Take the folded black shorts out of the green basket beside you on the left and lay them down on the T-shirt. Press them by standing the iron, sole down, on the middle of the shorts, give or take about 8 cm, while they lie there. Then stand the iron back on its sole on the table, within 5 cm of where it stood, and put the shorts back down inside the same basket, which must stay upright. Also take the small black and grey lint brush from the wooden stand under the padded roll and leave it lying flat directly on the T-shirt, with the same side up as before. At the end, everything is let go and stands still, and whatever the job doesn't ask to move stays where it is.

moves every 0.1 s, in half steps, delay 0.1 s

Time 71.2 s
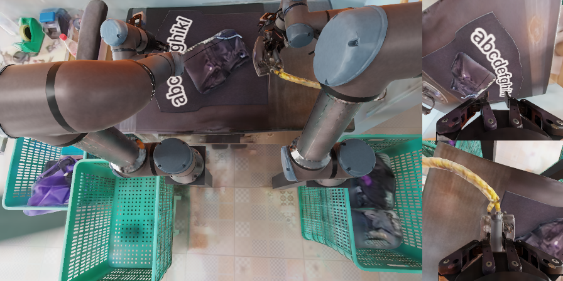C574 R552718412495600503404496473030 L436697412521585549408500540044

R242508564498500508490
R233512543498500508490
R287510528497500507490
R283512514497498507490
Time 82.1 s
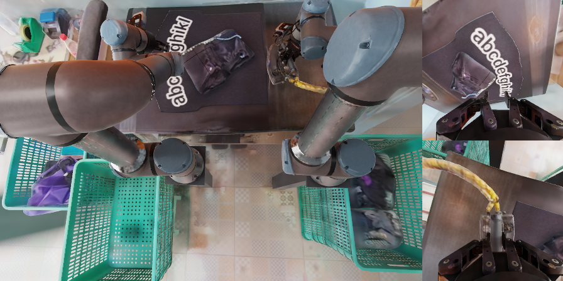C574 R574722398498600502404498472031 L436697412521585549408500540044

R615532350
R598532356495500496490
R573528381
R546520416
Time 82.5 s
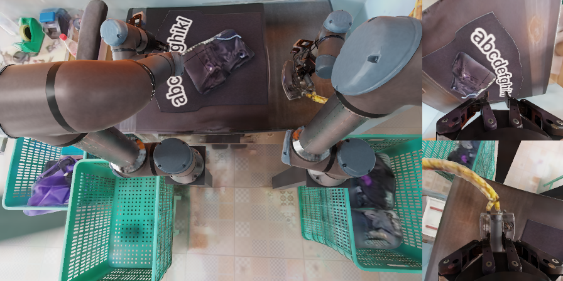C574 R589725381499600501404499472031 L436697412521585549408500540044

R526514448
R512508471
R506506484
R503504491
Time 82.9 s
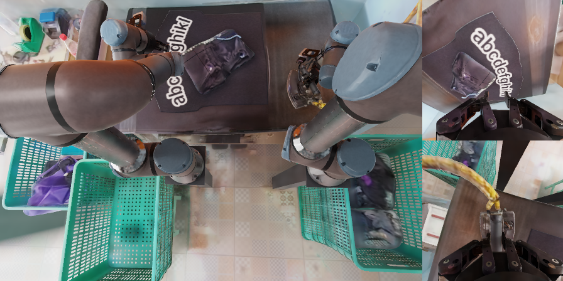C574 R594727374500600500404500472031 L436697412521585549408500540044

R500504493
R500504496
R500504496
hold
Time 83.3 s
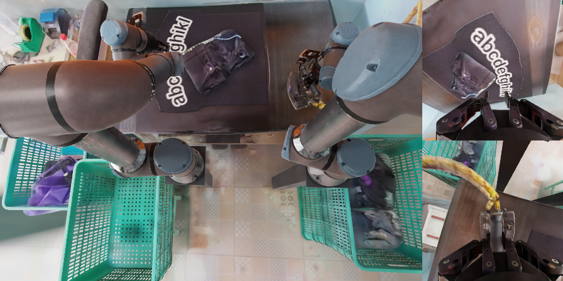C574 R594727373500600500404500472031 L436697412521585549408500540044

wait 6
R499510503
R499522503
R499534503
R500536500
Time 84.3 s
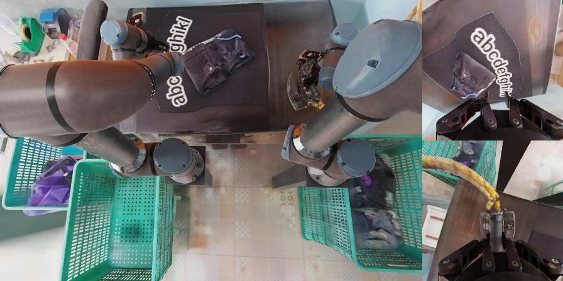C574 R594728373500600500404500473031 L436697412521585549408500540044

R499536498
R499532498
R499526498
R499522498
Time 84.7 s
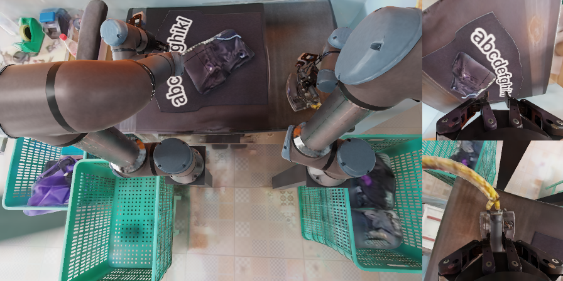C574 R594732373500600500404500472031 L436697412521585549408500540044

R499516498
R499510498
R499506498500500500535
R499504498500500500535
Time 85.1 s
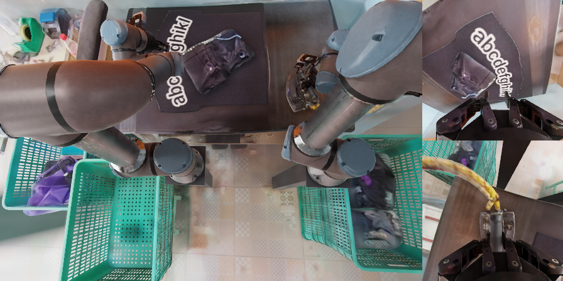C574 R594734373500600500404500472031 L436697412521585549408500540044

R499502498500500500535
R499502498500500500535
R498502497500500500531
R498502497498500501516
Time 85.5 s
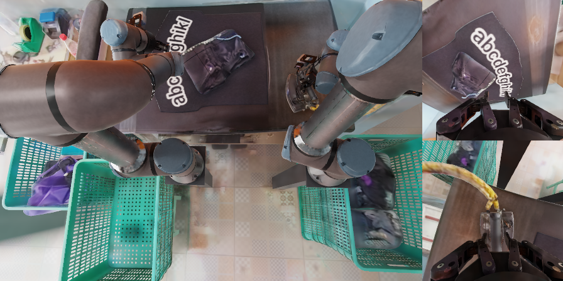C574 R594735373500600500404500472057 L436697412521585549408500540044

hold
hold
hold
hold
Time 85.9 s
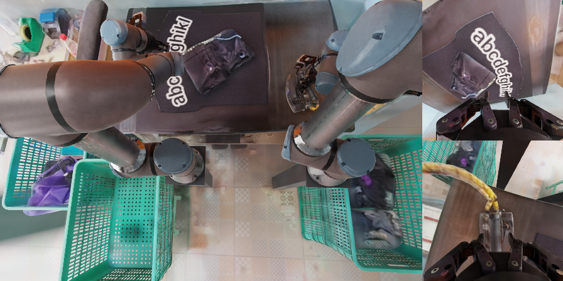C574 R594735372500600500404500473065 L436697412521585549408500540044

hold
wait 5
R500488500
R500476500
R500464500
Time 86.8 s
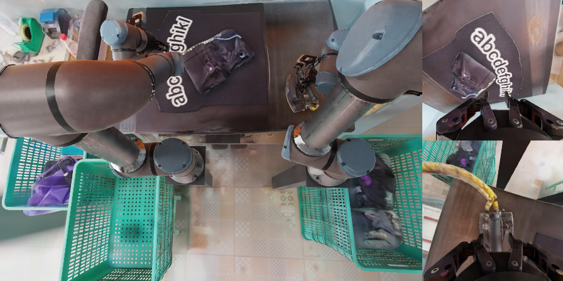C574 R594735373500600500404500472065 L436697412521585549408500540044

R500456500502500499510
R500452500502500499510
R500450500500500500510
R500450500500500500510
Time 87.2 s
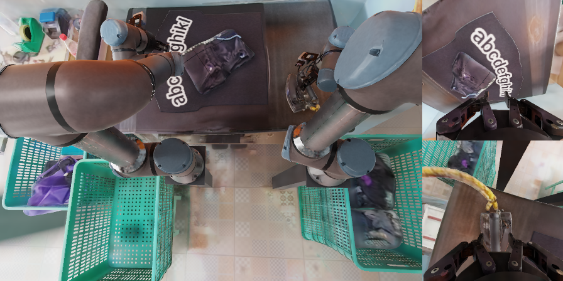C574 R594730373500600500404500472069 L436697412521585549408500540044

R500450500
R500450500
R500450500
R500450500
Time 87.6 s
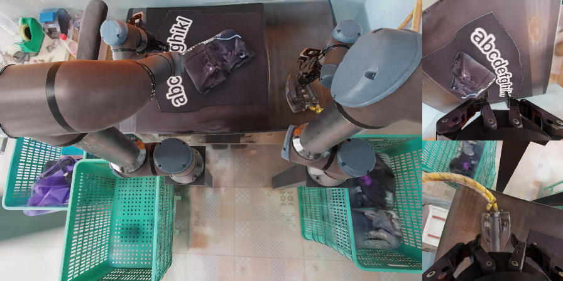C574 R594724373500600500404500472075 L436697412521585549408500540044

R500462500
R500474500
R500484500
R500492500
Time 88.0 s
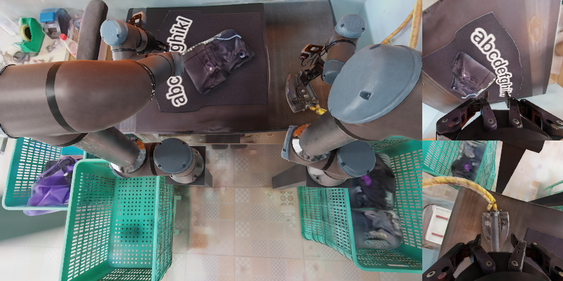C574 R594719373500600500404500472075 L436697412521585549408500540044

hold
hold
hold
hold
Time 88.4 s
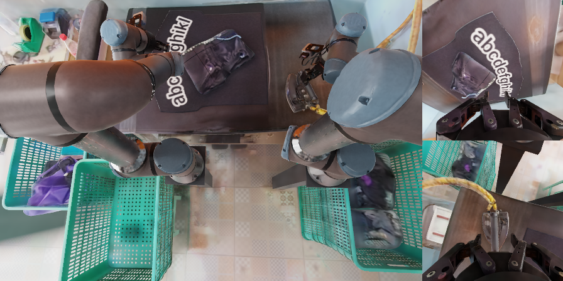C574 R594718373500600500404500472075 L436697412521585549408500540044

hold
hold
hold
hold
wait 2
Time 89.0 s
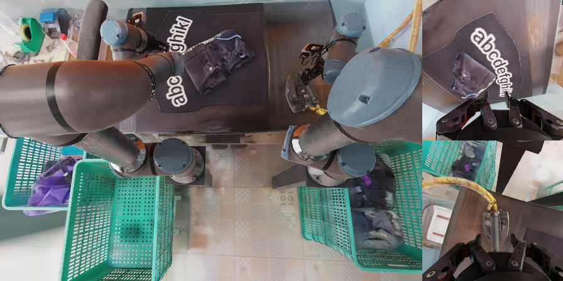C574 R594719373500600500404500472075 L436697412521585549408500540044

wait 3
L494504502499500503500
L477516505499502510500
L453532511497506521500
L421554518494512535500
L387574520491518549500
L355594519485526562500
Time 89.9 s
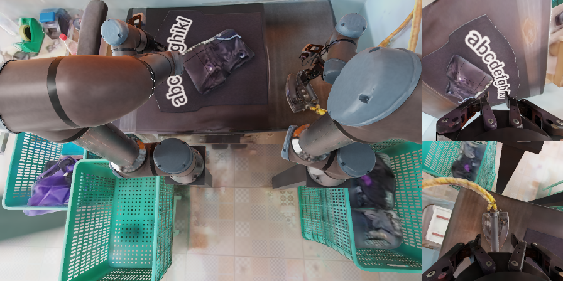C574 R594719373500600500404500472075 L431701413516587547410493542044

L328610513479532571500
L305622504471538581500
L289628493461542584500
L277630479454546587500
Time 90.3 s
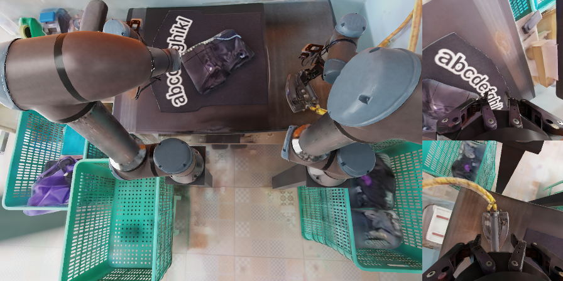C574 R594719373500600500404500472075 L412713415496592540420473554044

L273628465445550585500
L276624451436552582500
L284616442430552576500
L297606433428550570500
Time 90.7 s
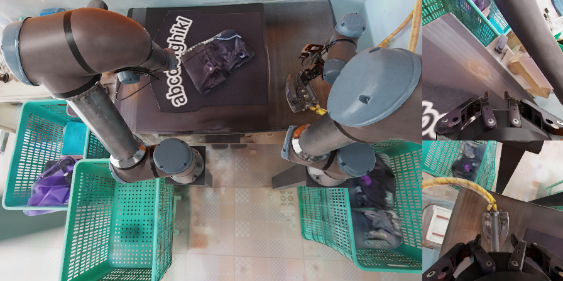C574 R594719373500600500404500472075 L385729411469592524445462575044

L316594428427546561500
L339580427431542552500
L364566433437536543500
L392550443445528533500
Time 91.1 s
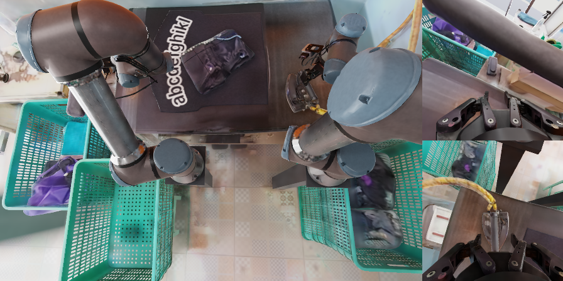C574 R594719373500600500404500472075 L362740403447585506471476592044

L422536457459520524500
L451522472474514515500
L472514482484508508500
L485508491491504504500
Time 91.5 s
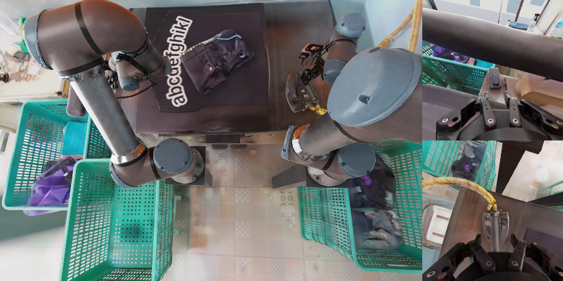C574 R594719373500600500404500472075 L352745398438578496482491598044

L492504495
L496502498
hold
hold
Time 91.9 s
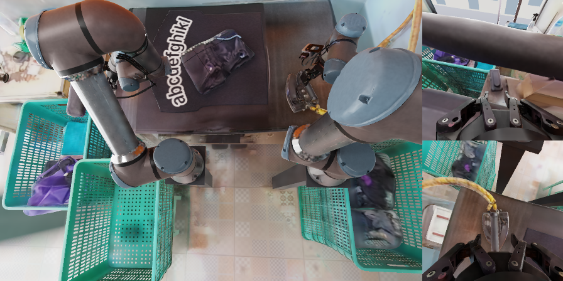C574 R594719373500600500404500472075 L350746397437578495483493598044

hold
hold
hold
L491508501498502501515
L484516501497504502515
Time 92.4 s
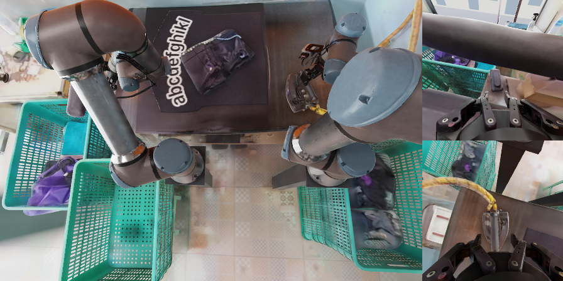C574 R594719373500600500404500472075 L350746397437578494483494598044

L475524502495504503515
L469528501493506504515
L472526501495504503505
L472526501495504503511
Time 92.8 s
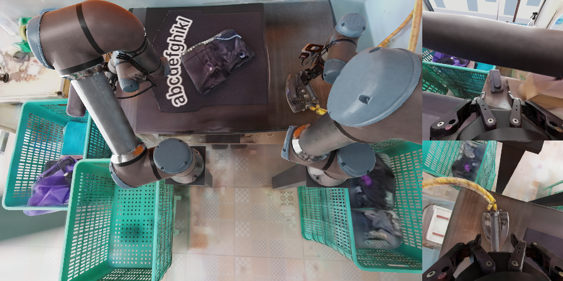C574 R594719373500600500404500472075 L348749397436577494485496599059

L471528500497504502511
L469530501497504502511
L467532500497504502512
L467534500497504502500
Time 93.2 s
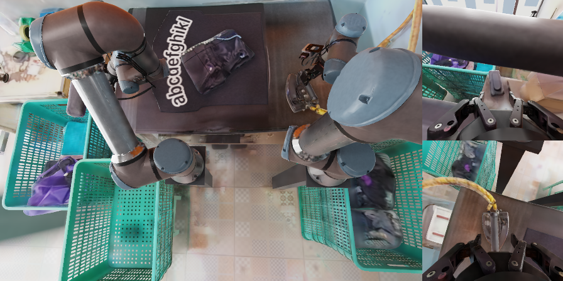C574 R594719373500600500404500472075 L344752397435576493487498599068

L466534498495504503500
L468532499
L468532499
L468534499
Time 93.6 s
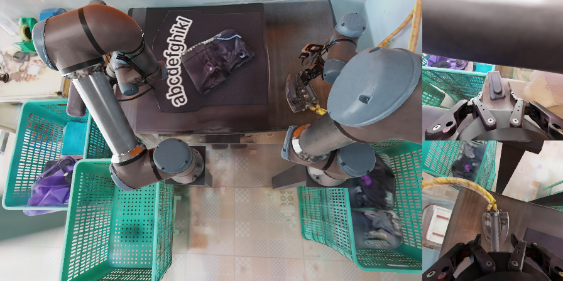C574 R594719373500600500404500472075 L340756396434575493488499599071

L467534497
L475528497
L477524498
L480522499
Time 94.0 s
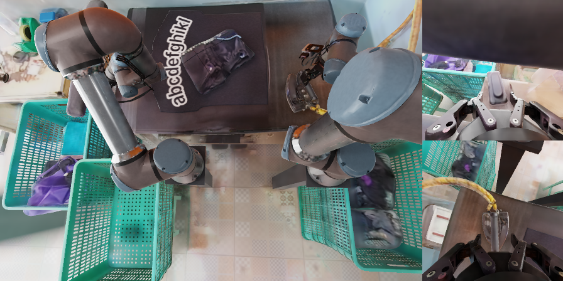C574 R594719373500600500404500472075 L337760396434575492489500599071

L486516500
L491512501
L496506500500500500460
L498504501500500500460
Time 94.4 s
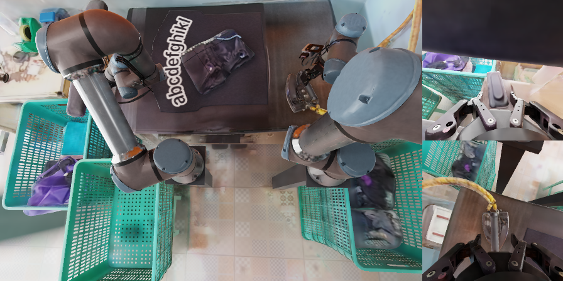C574 R594719373500600500404500472075 L335762396434575492489500599071

L499504498499500498460
hold
L499502498499500498460
L505496497500500500460
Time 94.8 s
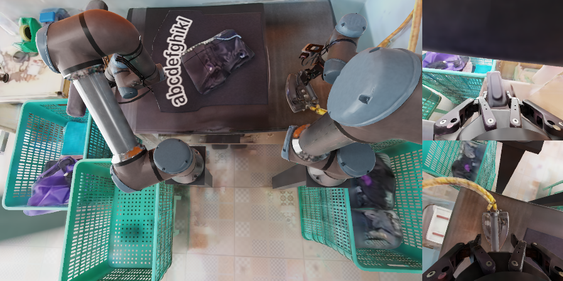C574 R594719373500600500404500472075 L335762396434575492489500599051

L505496497500500500460
L505496497500500500460
L503496498
L503496501
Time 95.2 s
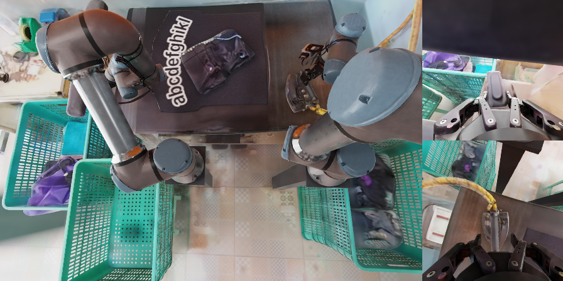C574 R594719373500600500404500472075 L335762395434575492488500599051

hold
hold
hold
hold
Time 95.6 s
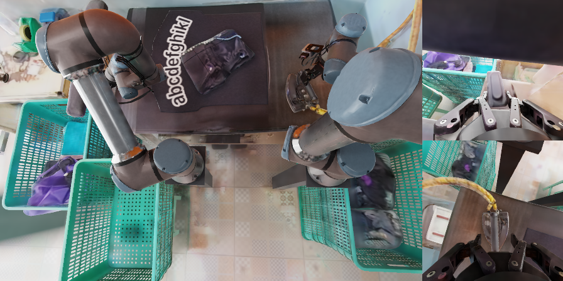C574 R594719373500600500404500472075 L335762395434575492489500599050

L500488500
L500478500
L499466498
L499460498
L499454498
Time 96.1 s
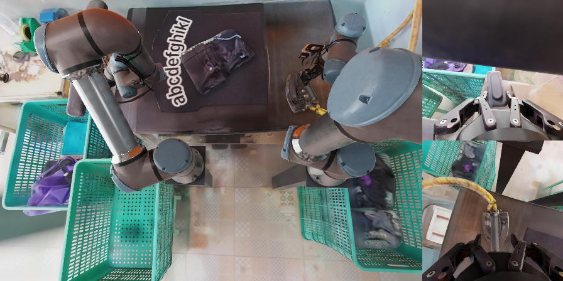C574 R594719373500600500404500472075 L335759396434575492489500599050

L499462498
L509466496
L517470494
L528472492
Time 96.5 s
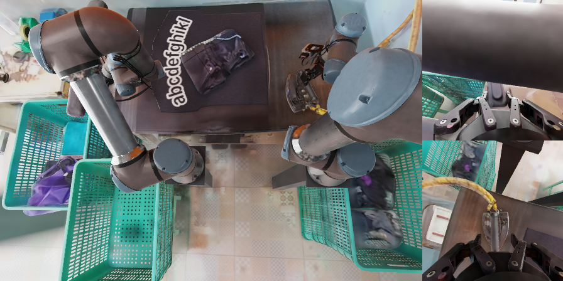C574 R594719373500600500404500472075 L336754396434575492489500599050

L534472490
L536472489
L537472488
L537472488
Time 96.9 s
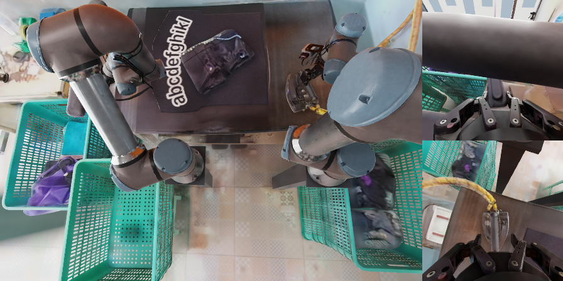C574 R594719373500600500404500472075 L339751395434575492489500599050

L540476488
L542482487
L545486488
L546490487
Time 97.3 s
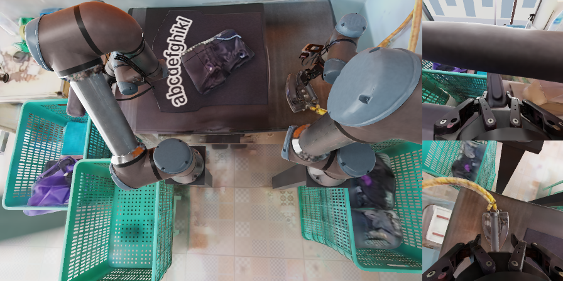C574 R594719373500600500404500472075 L344748393434575492489500599050

L546492487
L543492486
L542494487
L537494488
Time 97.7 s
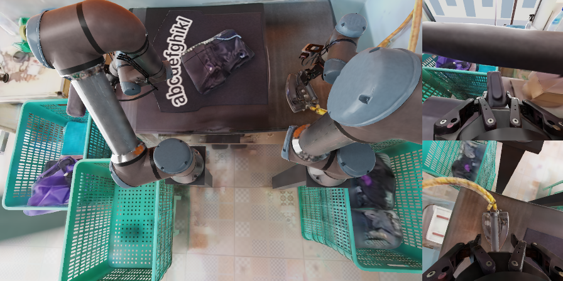C574 R594719373500600500404500472075 L350746392434575492489500599050

L536494489
L530496490
L525496491
L523496492
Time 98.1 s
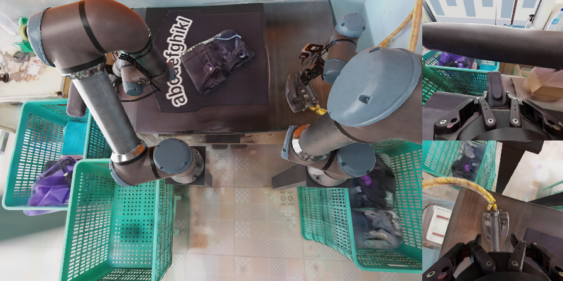C574 R594719373500600500404500472075 L354746391434575492489500599050

L522496493
L520498494
L520498494
L517498494
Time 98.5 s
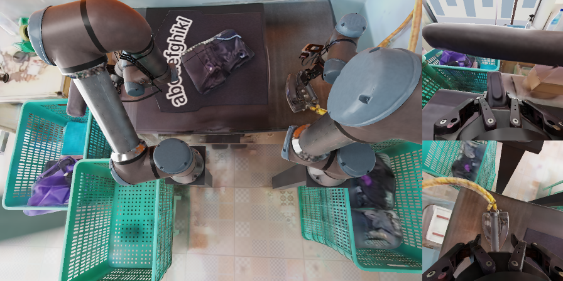C574 R594719373500600500404500472075 L357745390434575492489500599050

L516498495
L513498494
L513498494
L511498495
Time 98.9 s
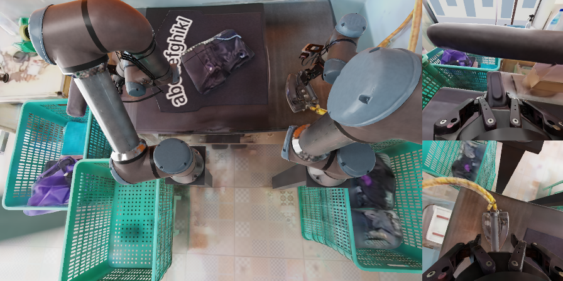C574 R594719373500600500404500472075 L359745389434575492489500599050

L511500495
L509500496
L508500497
L508500497
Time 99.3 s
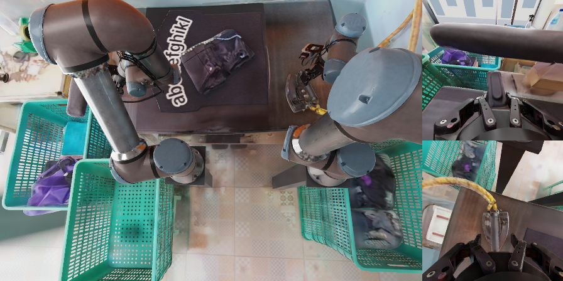C574 R594719373500600500404500472075 L360744389434575492489500599050

L508500497
L508500497
L508500497
L508500497
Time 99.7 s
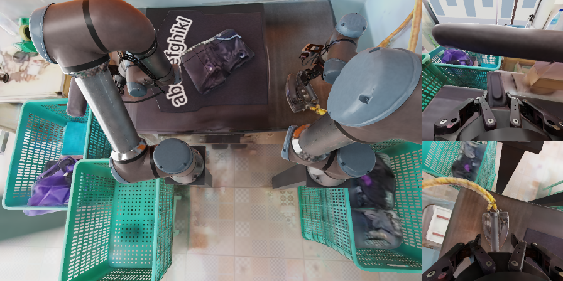C574 R594719373500600500404500472075 L361744389434575492489500599050

L508500497
L508500497
L508500497
L505500497
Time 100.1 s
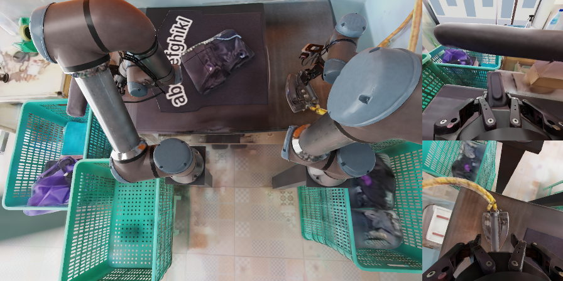C574 R594719373500600500404500472075 L362744388434575492489500599050

L503500498
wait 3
L504502509
L516506544499502498490
L536512596
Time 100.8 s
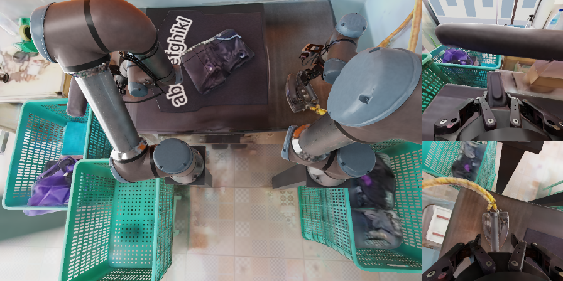C574 R594719373500600500404500472075 L363744389434575492489500599050

L565518656501506497490
L598522711501508497490
L634522756501512497490
L615516709499510498490
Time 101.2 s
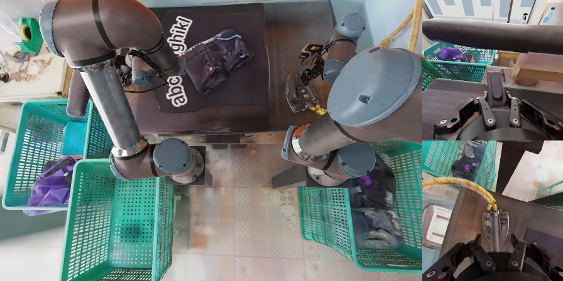C574 R594719373500600500404500472075 L369745405434575494491500600050

L645512725499510498490
L675508735500510500490
L646506687500508500490
L678500699500510500490
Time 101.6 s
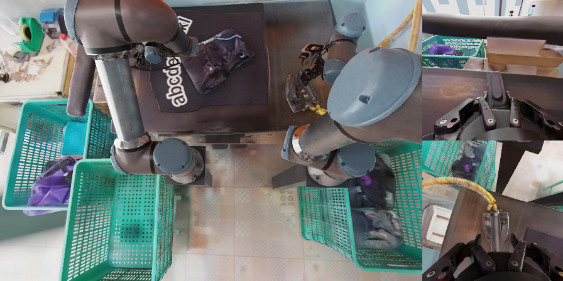C574 R594719373500600500404500472075 L386747433434575497495500600050

L704494699500510500490
L667494656500508500490
L691488656498510501490
L696484642498510501490
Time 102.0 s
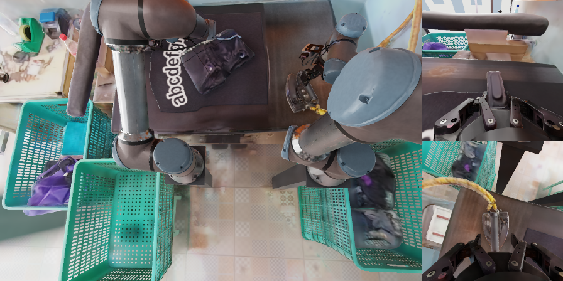C574 R594719373500600500404500472075 L407746456434575499499500600050

L703482631499510503490
L690482613499508503490
L651486583501506502490
L601492554
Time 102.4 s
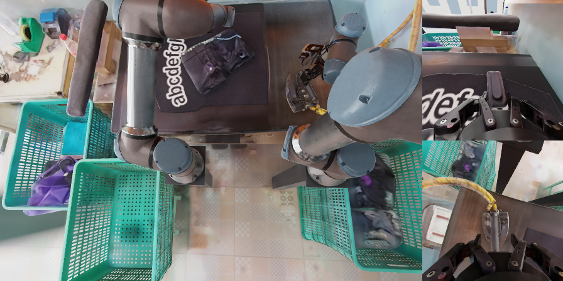C574 R594719373500600500404500472075 L430744472434575502503500600050

L559496529
L530500514
L513502506
L507504503
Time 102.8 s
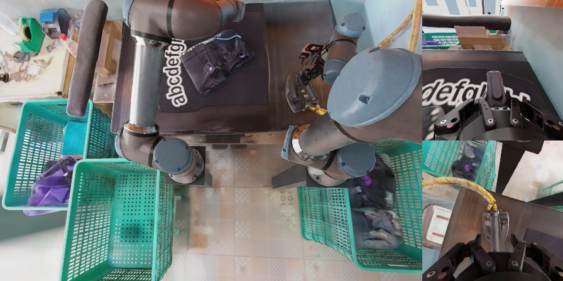C574 R594719373500600500404500472075 L439742477433575503504499600050

L503504501
L503504501
hold
hold
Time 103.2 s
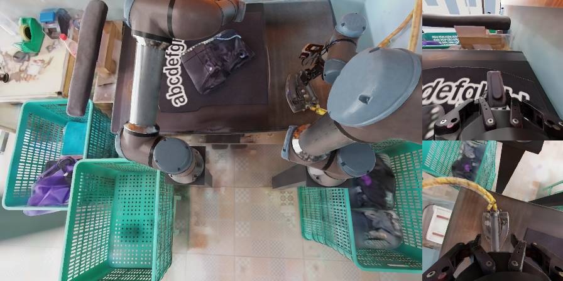C574 R594719373500600500404500472075 L440743477433575503504500600050

hold
L499512498
L497524499
L498534501
L498532501
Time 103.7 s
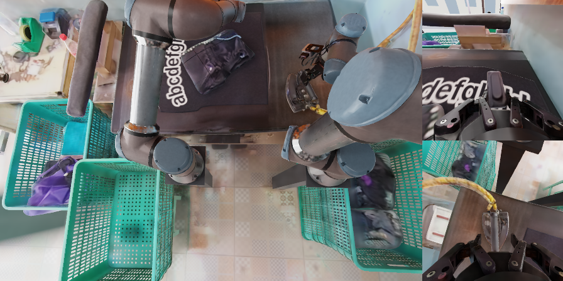C574 R594719373500600500404500472075 L440744477433575503504500600050

L498530501
L498528501
L498524501
L498524501
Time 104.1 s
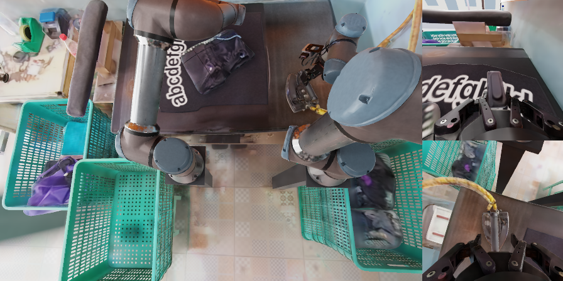C574 R594719373500600500404500472075 L440748477433575503504500600050

L498516501
L498510501
L498506501500500500524
L498502501500500500524
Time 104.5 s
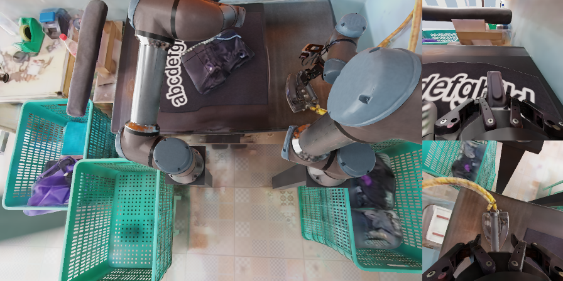C574 R594719373500600500404500472075 L440750477433575503504500600050

L498500501500500500524
L500500500500500500524
L500498500500500500523
L499498498500500500507
